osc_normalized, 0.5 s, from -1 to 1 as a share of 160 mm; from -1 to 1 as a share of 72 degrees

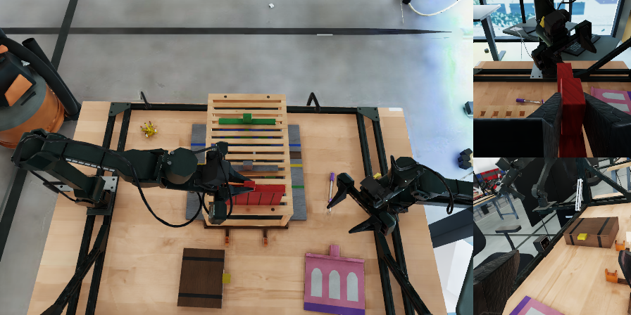R -89 -256 217, -54 84 -10, 82 49 -29, 80. L -42 -11 319, 1 -95 -31, -100 -1 0, 14. Camera -297 12 1047, 41 1 -91, 2 -100 0

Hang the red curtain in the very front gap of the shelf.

[0.000, 0.000, 0.000, 0.000, 0.000, 0.000, -1.00, 0.001, 0.000, -0.161, 0.000, 0.000, 0.000, 1.00]
